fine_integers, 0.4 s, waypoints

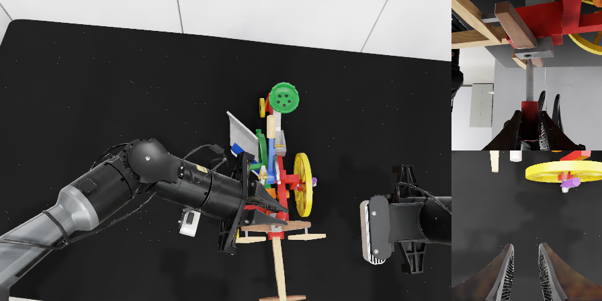R 262 -222 165, 22 30 -93, 95 14 27, 19. L 243 -69 188, -10 -86 -50, 99 -11 0, 12. Camera 103 -8 800, 36 3 -93, 9 -100 0
26213,-22224,16471,-19612,-23526,-5812,1882,24335,-6929,18816,16916,15092,-9714,1226

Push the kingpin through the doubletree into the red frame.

26230,-22227,16457,-19618,-23547,-5784,1842,24426,-6934,18251,16906,15076,-9658,0
